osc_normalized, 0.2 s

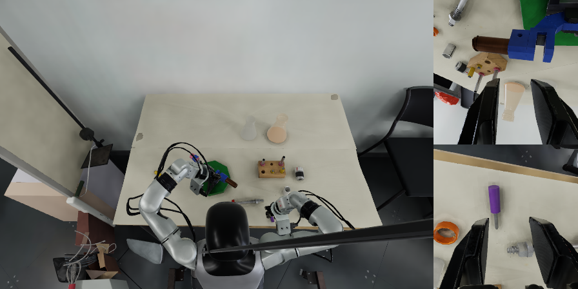R 169 -195 58, 3 12 -99, -13 98 12, 35. L 305 31 178, 27 -51 -82, 71 68 -19, 27. Camera -96 17 1053, 53 1 -85, -3 -100 -3

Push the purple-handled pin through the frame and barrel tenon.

[0.001, -0.033, 0.004, -0.106, -0.003, 0.047, 0.15, 0.000, 0.000, 0.000, 0.000, 0.000, 0.000, 0.32]
